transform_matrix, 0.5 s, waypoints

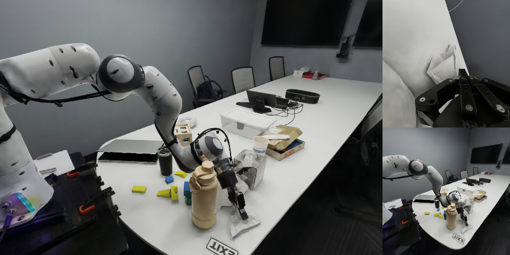R 574 -406 37, -17 -77 -61, -37 -52 77, 0. Camera 125 -645 640, 57 69 -44, 76 -65 -2
matrix: 0.914 -0.368 -0.173 0.574 -0.357 -0.522 -0.774 -0.406 0.194 0.769 -0.608 0.037; gripper: 0.000

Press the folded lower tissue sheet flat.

matrix: 0.913 -0.363 -0.183 0.573 -0.361 -0.515 -0.777 -0.409 0.188 0.776 -0.602 0.037
